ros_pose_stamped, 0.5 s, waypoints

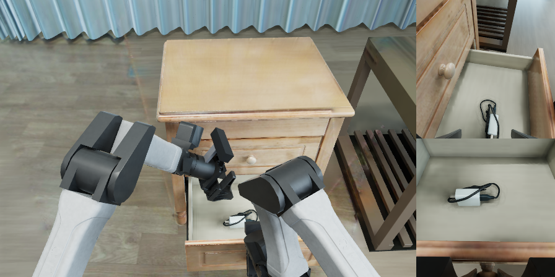R 317 -133 71, 75 1 -66, 2 -100 0, 25. L 467 -52 211, 17 -80 -57, -98 -20 -1, 68. Camera -99 13 928, 73 -2 -69, -3 -100 0
right_pose: {position: {x: 0.3172, y: -0.1331, z: 0.0712}, orientation: {x: -0.911, y: -0.010, z: -0.412, w: 0.003}}
right_gripper: {position: 0.0253}
left_pose: {position: {x: 0.4674, y: -0.0517, z: 0.2110}, orientation: {x: 0.684, y: -0.563, z: 0.364, w: 0.289}}
left_gripper: {position: 0.0682}

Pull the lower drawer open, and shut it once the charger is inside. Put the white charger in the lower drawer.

right_pose: {position: {x: 0.3195, y: -0.1342, z: 0.0722}, orientation: {x: -0.910, y: -0.004, z: -0.414, w: 0.001}}
right_gripper: {position: 0.0000}
left_pose: {position: {x: 0.4418, y: 0.0420, z: 0.2559}, orientation: {x: 0.691, y: -0.563, z: 0.345, w: 0.295}}
left_gripper: {position: 0.0681}
